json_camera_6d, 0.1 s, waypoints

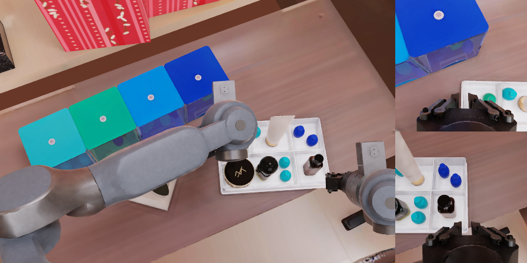R 311 105 1026, -3 -1 100, 100 -6 3, 17. L 50 3 1064, -2 4 100, 100 -6 2, 17. Camera 1044, 0 -36 -93
{"right": {"position": [0.311, 0.105, 1.026], "rotation": [-0.056, -0.998, -0.011, 0.998, -0.056, 0.028], "gripper": 0.017}, "left": {"position": [0.050, 0.003, 1.064], "rotation": [-0.058, -0.997, 0.041, 0.998, -0.058, 0.019], "gripper": 0.017}}

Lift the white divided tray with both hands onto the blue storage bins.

{"right": {"position": [0.311, 0.103, 1.035], "rotation": [-0.066, -0.998, -0.020, 0.997, -0.066, 0.029], "gripper": 0.016}, "left": {"position": [0.050, 0.001, 1.073], "rotation": [-0.067, -0.997, 0.033, 0.998, -0.067, 0.021], "gripper": 0.016}}
